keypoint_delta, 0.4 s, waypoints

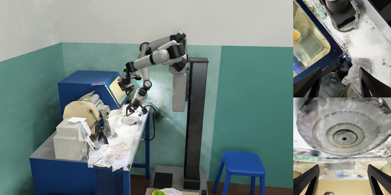R -130 765 1762, -49 86 14, -27 0 -96, 69. L -138 553 1618, -9 91 40, 59 37 -71, 53. Camera 834, 0 34 94, 100 0 0

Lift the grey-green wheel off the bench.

R497514498493496504493495495 L524537452515483553473479513
